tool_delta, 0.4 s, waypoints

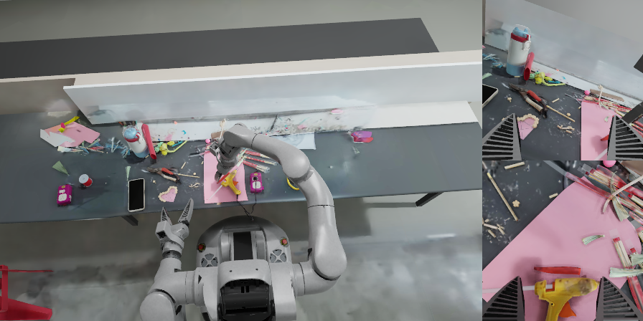R -104 1283 624, -13 98 13, 68 -1 74, 102. L -292 1177 418, -8 36 93, 93 -30 19, 119. Camera 1358, -2 88 47, 100 2 0

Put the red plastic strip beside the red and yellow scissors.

R504496511499500500501 L500500500500500500499
